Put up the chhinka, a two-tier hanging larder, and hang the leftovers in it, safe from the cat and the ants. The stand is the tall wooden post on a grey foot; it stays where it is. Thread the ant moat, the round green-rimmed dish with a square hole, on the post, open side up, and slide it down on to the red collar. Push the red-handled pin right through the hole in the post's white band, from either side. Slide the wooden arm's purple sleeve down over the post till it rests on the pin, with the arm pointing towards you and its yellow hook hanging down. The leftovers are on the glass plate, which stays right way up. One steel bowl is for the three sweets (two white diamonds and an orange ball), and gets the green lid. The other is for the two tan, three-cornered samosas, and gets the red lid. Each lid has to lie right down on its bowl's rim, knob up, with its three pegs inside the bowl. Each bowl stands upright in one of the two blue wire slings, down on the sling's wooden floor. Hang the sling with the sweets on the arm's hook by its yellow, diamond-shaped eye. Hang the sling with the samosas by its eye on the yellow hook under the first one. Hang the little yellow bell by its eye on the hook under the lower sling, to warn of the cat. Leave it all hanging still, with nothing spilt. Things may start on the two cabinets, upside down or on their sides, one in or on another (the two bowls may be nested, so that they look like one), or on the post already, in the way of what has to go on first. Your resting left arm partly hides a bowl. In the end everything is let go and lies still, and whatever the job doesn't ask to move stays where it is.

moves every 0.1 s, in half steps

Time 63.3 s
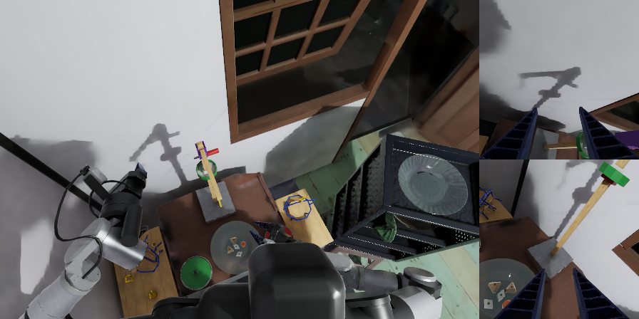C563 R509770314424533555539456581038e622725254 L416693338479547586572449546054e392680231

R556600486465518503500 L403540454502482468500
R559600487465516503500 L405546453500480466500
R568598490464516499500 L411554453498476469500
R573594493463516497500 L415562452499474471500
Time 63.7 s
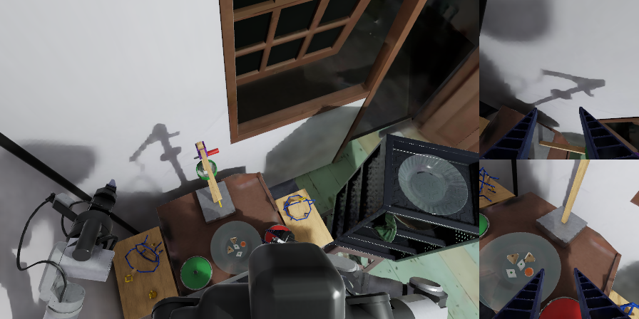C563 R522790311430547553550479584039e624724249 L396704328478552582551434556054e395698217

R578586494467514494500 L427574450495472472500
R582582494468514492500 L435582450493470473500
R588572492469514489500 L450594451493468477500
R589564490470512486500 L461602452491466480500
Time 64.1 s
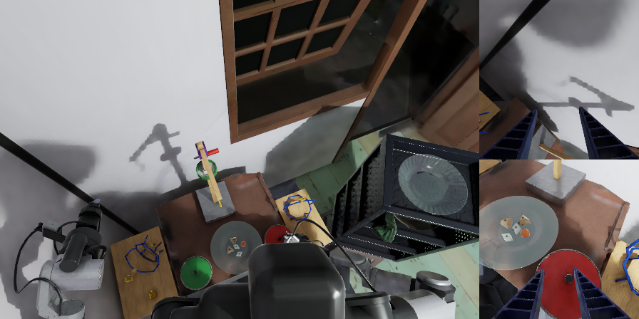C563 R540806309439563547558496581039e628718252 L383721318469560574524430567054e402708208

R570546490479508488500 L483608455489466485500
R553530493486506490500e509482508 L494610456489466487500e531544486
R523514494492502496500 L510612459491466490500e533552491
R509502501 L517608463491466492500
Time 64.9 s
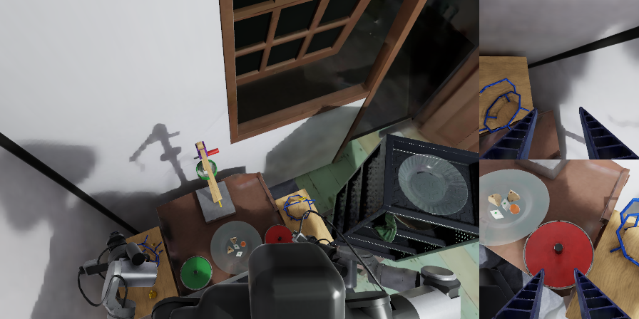C563 R548812308444571543561500579039e630714255 L385765300441570541478438575054e417728206

L546608466496466499500e576572515
L545608462496464501500e590570511
L545608458498464501500
L542604455501466502500
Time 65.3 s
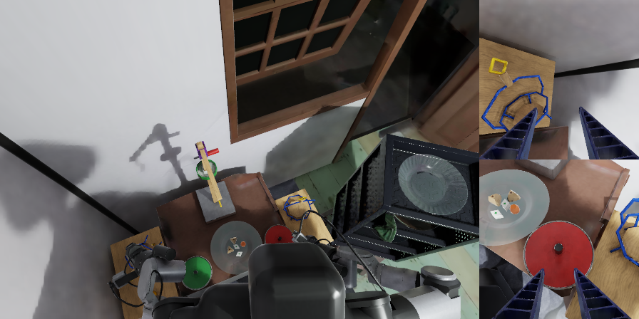C563 R548812308444570543561500579039e630714255 L392786291431569522459437566054e433741208

L535600447501466502500
L529594440503466501500
L517570448504474501500
L509552455502482499500
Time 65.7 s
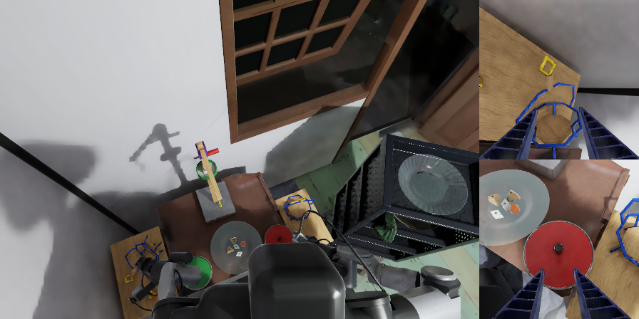C563 R548812308444570543561500579039e630714255 L396802280426567509447435554054e445744207

L501526477500490500500e487496498
L502510493e477496501
L499498504
L504500505
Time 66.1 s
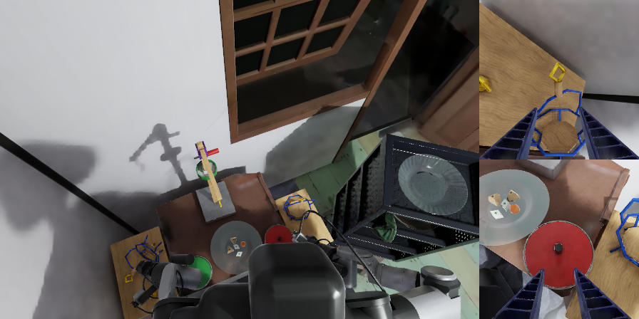C563 R548812308444570543561500579039e630714255 L396805277426567506445435552054e444744207

L501500504
L501500504
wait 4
R489514510
R476526518
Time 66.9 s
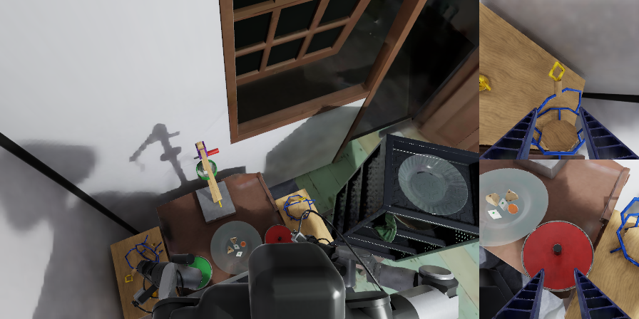C563 R547814309444570543561500579039e628716256 L397805278426567506445435552054e444744207

R468534523
R470538524
R473534521501502497500
R476528518
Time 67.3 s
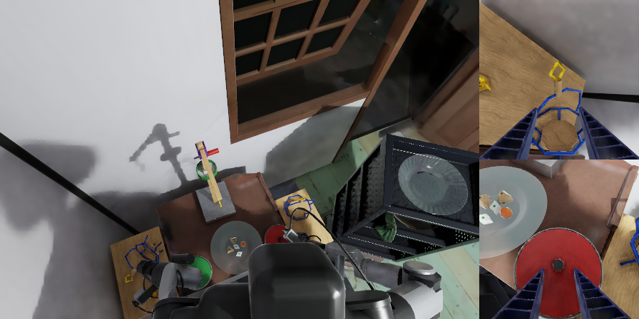C563 R541820314444571544561500579039e622723259 L397805278426567506445435552054e444744207

R482524514
R483522514
R487512506500498500461
R494504502500498500461
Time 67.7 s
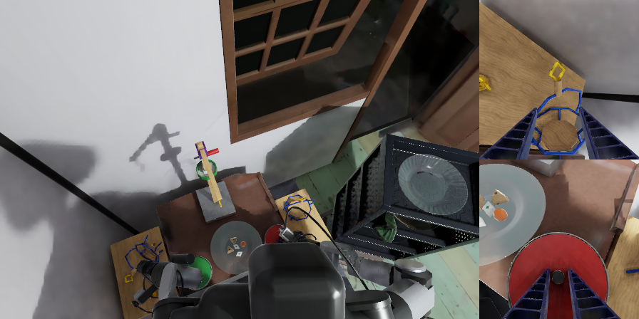C563 R539824316444571544561499579020e619726261 L397805278426567506445435552054e444744207

R500500500500500500475
R500500500498500501486
R499500498498500501486
R500500500500500500486
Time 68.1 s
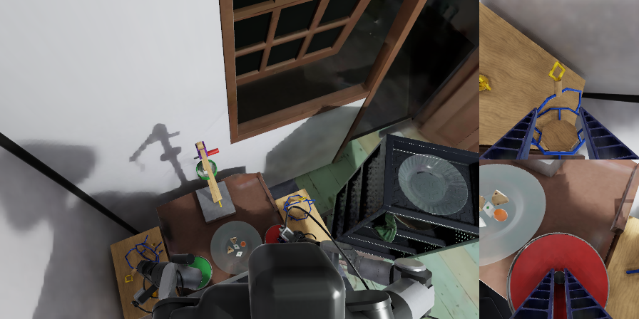C563 R539824316444571543561500579015e619726262 L397805278426567506445435552054e444744207

R500482500
R499464498
R498446501
R496436501
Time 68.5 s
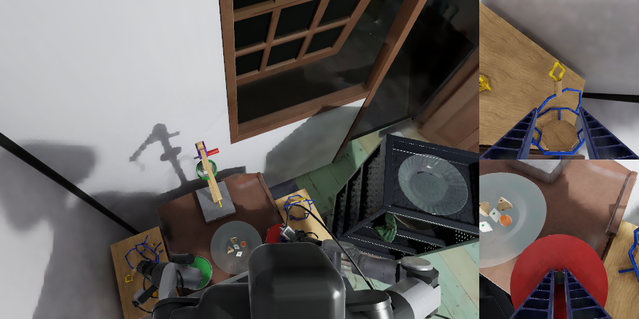C563 R539816316445571544562500579015e622722262 L397805278426567506445435552054e444744207

R496444501
R494456500
R497478499
R497492499
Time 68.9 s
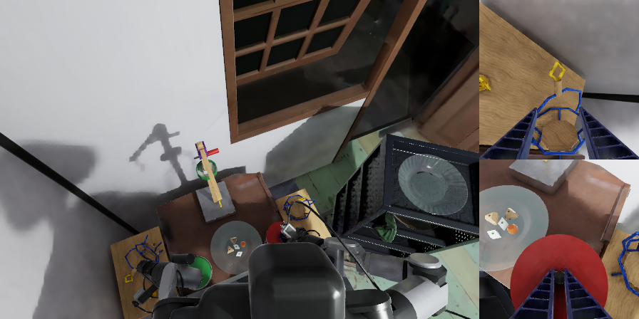C563 R539809316444571544561500579015e624718263 L397805278426567506445435552054e444744207

hold
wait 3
R482508504504504501490
R463518508509510501490
R445510520508516504490
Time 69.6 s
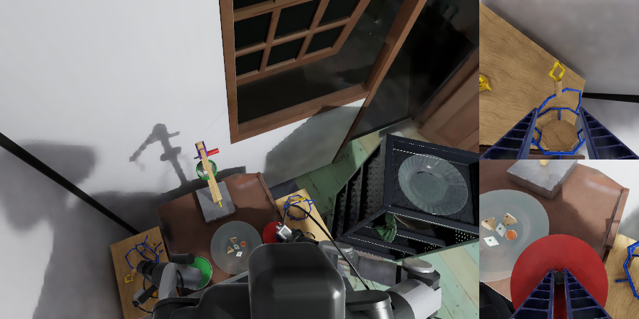C563 R533811317446569549565497576015e621724261 L397805278426567506445435552054e444744207

R444500535505518503490
R448492536505514503490
R460490545500512500490
R466488557496512499490
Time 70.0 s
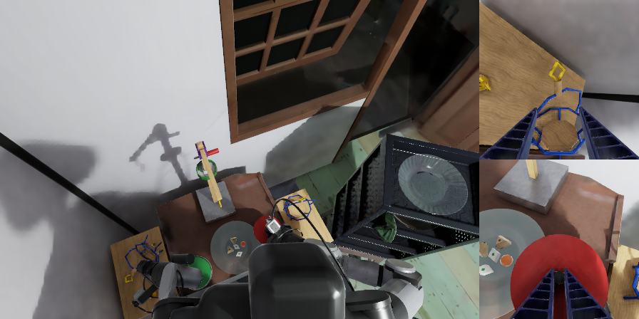C563 R524810325451568555573497569015e612732263 L397805278426567506445435552054e444744207

R466484564498510501490
R474500563497510499490
R482516567497510499490
R486518566497508499490e455510529
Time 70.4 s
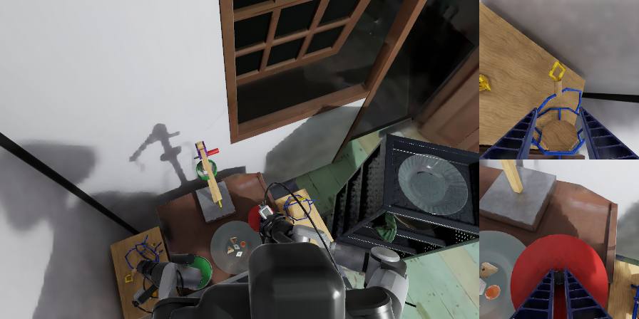C563 R519811337456570556577498563015e603734271 L397805278426567506445435552054e444744207

R489532558498506501490
R493544555501506502490
R498548547
R499546530
